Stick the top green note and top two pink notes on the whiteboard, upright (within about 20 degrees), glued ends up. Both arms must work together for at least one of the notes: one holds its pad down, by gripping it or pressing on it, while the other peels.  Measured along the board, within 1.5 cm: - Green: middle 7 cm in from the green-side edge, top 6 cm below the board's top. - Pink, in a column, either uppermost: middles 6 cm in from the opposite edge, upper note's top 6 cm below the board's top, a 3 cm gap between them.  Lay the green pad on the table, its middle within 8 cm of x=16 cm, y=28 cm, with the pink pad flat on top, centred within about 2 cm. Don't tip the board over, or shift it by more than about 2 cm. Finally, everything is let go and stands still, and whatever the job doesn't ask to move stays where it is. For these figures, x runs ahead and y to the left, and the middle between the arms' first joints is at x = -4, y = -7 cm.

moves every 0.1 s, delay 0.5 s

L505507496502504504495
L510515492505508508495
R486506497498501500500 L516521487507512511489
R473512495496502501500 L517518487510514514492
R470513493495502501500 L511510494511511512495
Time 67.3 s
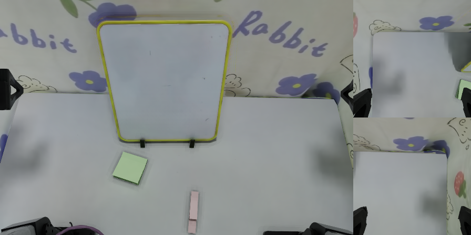C567 R590607307501588548600499500090 L412608310501589546600500498090

R470513491495505501500 L508509497511510512492
R470513490495508501500 L507510499510509512492
R465516488494509501500 L510513497510510512500
R475512490496509501500 L507507498508508509500
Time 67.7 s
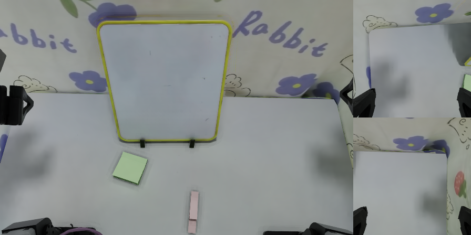C567 R586609307501589546600498501090 L417616304499588547599508488078

R478512490496510501500 L505506499509507509492
R475514490495510501500 L507507498509508510492
R467517489494509500500 L511513495509510511500
R475514491494508500500 L507508496507507509500
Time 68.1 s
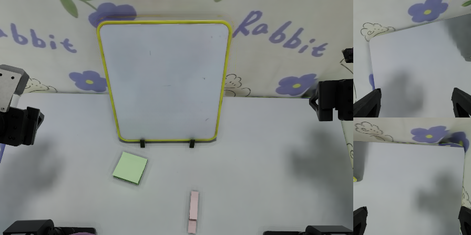C567 R573614305499591540600500503090 L421622301496584554596519477071

R477516492493509500500 L505507498508506509493
R476517491493510500500 L507509498509507510493
R468520489492509499500 L511514494509509511500
R475517490493507499500 L507508496508506509500
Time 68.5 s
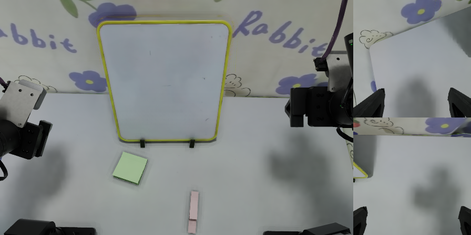C567 R562617302498593537600502500090 L425626299495580559591528469063

R477517491494508499500 L505506497508505509493
R476516490494509499500 L506507497509506509493
R468519489493508499500 L509514494509508511500
R475516492494507499500 L506510496507505509500
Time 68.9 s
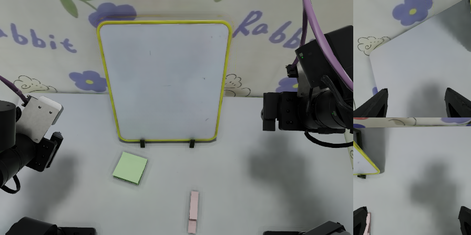C567 R553621301498595532600503497090 L428630297494577564585537463057

R475514494495508499500 L505507497508504509495
R472512494496508500500 L506507497509504508495
R463514492495507501500 L508512493510506509500
R470510494496506501500 L505509495508503507500
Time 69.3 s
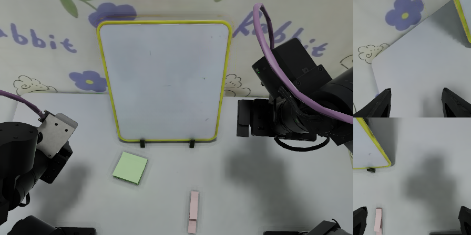C567 R541627297499597524600503493090 L433635293495571570576548456050

R471509494495507502500 L504508496509502507495
R468509494495507502500 L505508496509502507495
R461512491494506502500 L508513493510505508500
R470511491494505501500 L505508496508502505500
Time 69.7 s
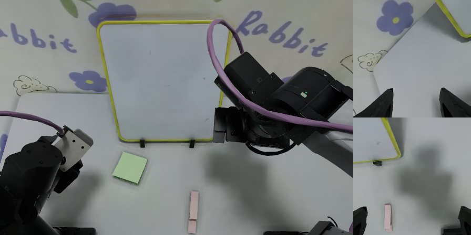C567 R531633295501598518599501490090 L437640290497567574566557451046

R470511491494506501500 L504507496509502505500
R469511492494506501500 L506507496510502506500
R462513491493506501500 L509513492510505508500
R470512490494505500500 L505510495508502507500
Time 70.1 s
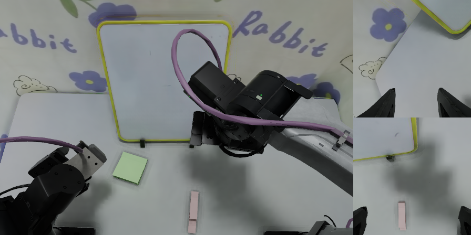C567 R520638294500599514599502486090 L441645287498563578555566448042

R471513490493505500500 L504509496509501506494
R470513490493505500500 L506508495510502505494
R463515489493505500500 L509513492510505507500
R472514489493505499500 L506509495508503505500
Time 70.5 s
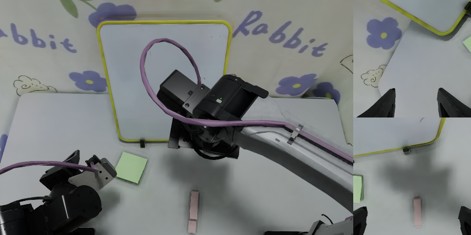C567 R509642292498600509598503483090 L445650284502558581544573447042

R473515488493505499500 L506507496509503504500
R471515489493505499500 L509507495510504504500
R465517489492505500500 L511511492510507506500
R474515488493504499500 L507508494509504505500
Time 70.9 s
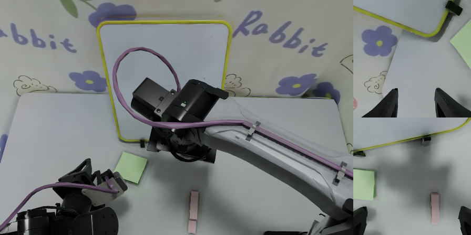C567 R500646291497600504598504480090 L448654282502555584534578448036

R476517487492504498500 L508507495509504503500
R474517487492505498500 L511507494509505503500
R468519488492505498500 L513510492510507505500
R477518486492504497500 L510507494509506504500
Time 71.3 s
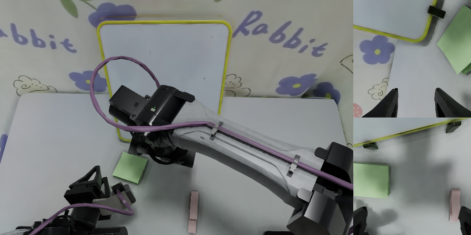C567 R487652289495600499597505477090 L453659278505550586520584450036

R484517485492503496500 L510503495508505501500
R489513487493503495500 L510501496507505500500
R489511489494503496500 L510501496507505501500
R492512488494503495500 L509500497506504501500
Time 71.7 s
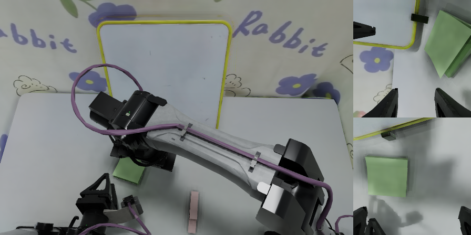C567 R476658287492599494596506474090 L456665275508546588508588453036

R496512487494503494500 L509498498506503501500
R498510489495502495500 L508497498506503500500
R500509490495502495500 L507496499506503501500
R501508490495502495500 L505496499505503501500
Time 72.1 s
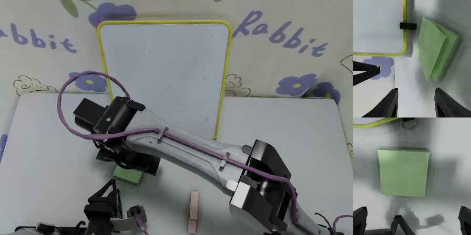C567 R469662286491599490596506472090 L459668273511543589502590456036

R500508491496502495500 L505496499505503501500
R500509490496501495500 L505496499505503502500
R502508490496501494500 L504496500505502502500
R505507491496501494500 L503494501505501501500
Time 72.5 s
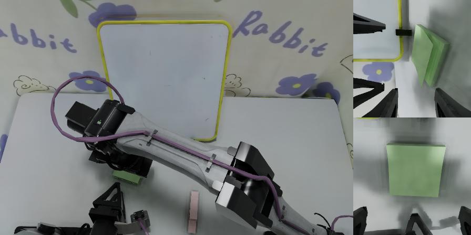C567 R465665285490599488595506471090 L461670271513542590499591458036

R507505491496501494500 L501493502505501501500
R509505492497501494500 L501493502505501501500
R509504492497501494500 L500493502505501501500
R508505492497501495500 L500493502505501501500
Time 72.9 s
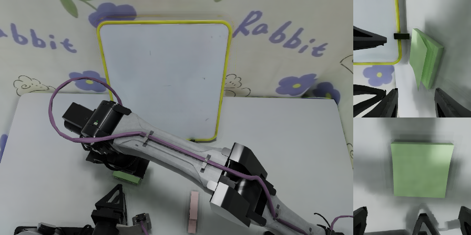C567 R463666284490599487595506470090 L462671270514541590497591459036

R507504493497500495500 L499494502504501501500
R505503495498500497500 L498496502503501502500
R503502497 L498497501
R502501499 L498499501
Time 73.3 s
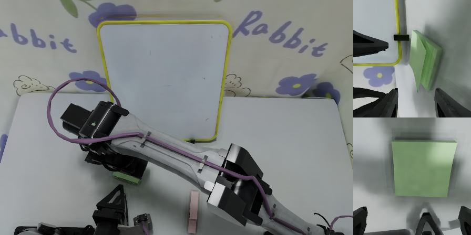C567 R462666284491599486595505470090 L463671270515541590497591459036

hold
hold
hold
hold
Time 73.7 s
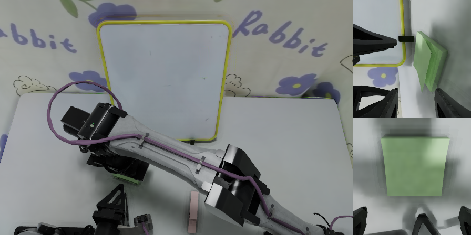C567 R464667282494599484595501469090 L463670270516538591497593462036

R499498501
R499497501
R499497501
R498507500 L498506506
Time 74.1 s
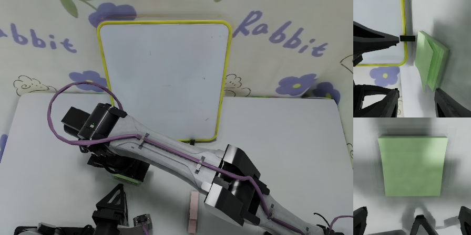C567 R464668282495599484595500469090 L463670271515537592496593463036

R498515498 L497510511500499501500
R497516498 L498511512
R494510499502500503500 L504508510
R490504501503500505500 L508507508500501497500
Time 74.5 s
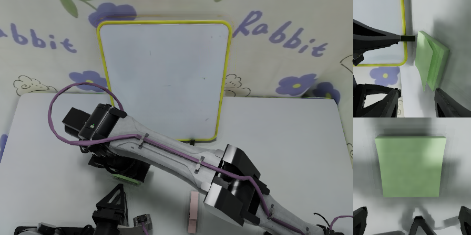C567 R465668282496598483595499469090 L463670271515537592496593463036

R491503501503500505500 L508505508
R492499502502500504500 L508503506500501497500
R492497502502500504500 L508502505500501497500
R492497502502500504500 L508501504500501497500
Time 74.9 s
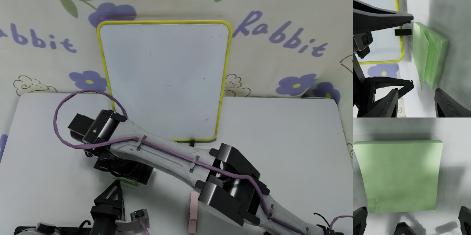C567 R466675280499598482595495469090 L460673274513538592492593463036

R493499501502500504500 L507501505500500496500
R494501500502500503500 L506500504500500496500
R495500500502500503500 L506500503500500496500
R494496501502500503500 L505499501500500497500
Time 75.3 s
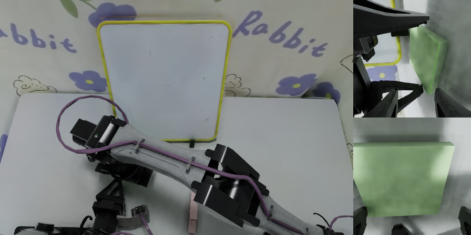C567 R466679280498598482595496470090 L460674276513538592491593463036

R495494502501500503500 L504499501500500496500
R495492502501500503500 L503499501500499497500
R495492502501500503500 L503499501499499497500
R495492503501500503500 L503499501500499497500
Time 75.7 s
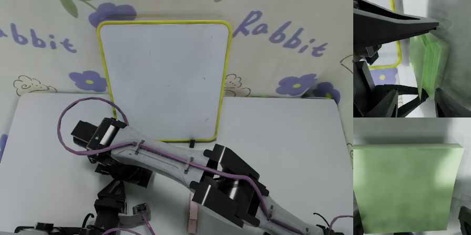C567 R465681280498598482595497470090 L461675277513538592490593464036

R495492503502500503500 L503499500
R496492503502500503500 L503499500
R496492502
R497493501
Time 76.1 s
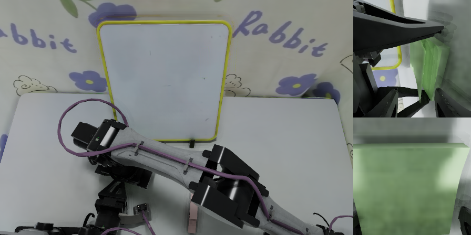C567 R465681279497598483595497470090 L461675277514537592490593464036

R499495500
hold
R502501499
R502502499
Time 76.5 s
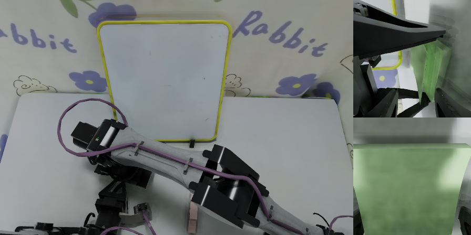C567 R464681280496598483595499470090 L462675277514537592492593463036

hold
hold
hold
R500501500500500499495 L501500503
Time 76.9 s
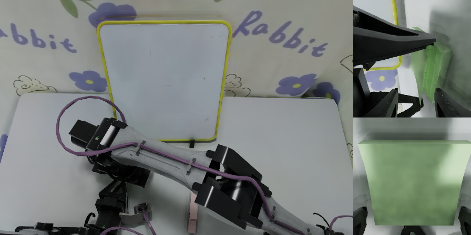C567 R464679280494599484595501470090 L462675277514537592492593463036

R500501500500500499495 L501501506
R500501500500500499495 L501501508
R500501500500500499495 L500501508
R500501500500500499495 L501502505
R500501500500500499495 L503503502498503501500
R501502500500500499495 L503504499498503501500
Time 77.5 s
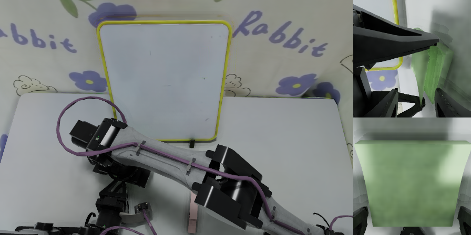C567 R464679280494599484595501470087 L462674278514537592494593464036

R501504500499500499495 L501508498498502501500
R502505500499501499495 L499511498497502502500
R501504501500500499495 L499513498497502502500
R501505500500500499495 L499512498497502501500
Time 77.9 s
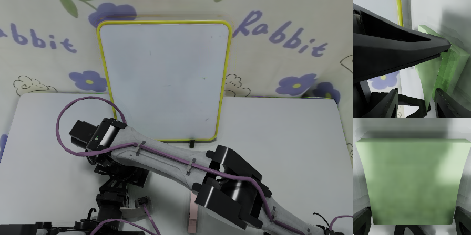C567 R464678280494599484595501470079 L462674281512535593495594465036

R501505500500500499495 L499510498497502501500
R501505500500500499509 L499508498497502501500
R501505501 L499507497497502501500
R501504501 L498507497497502502500
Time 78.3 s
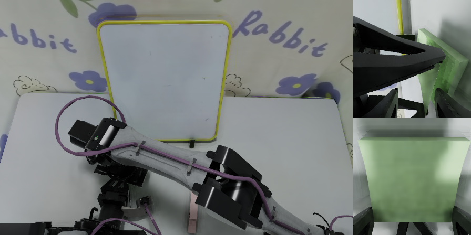C567 R464678280494599484595501470074 L462675281513535593494594465036

R501504500 L497507497497502502500
R501503501 L497507497497502502500
R501503501 L498506498497502502500
R501502501 L498506498497502502500
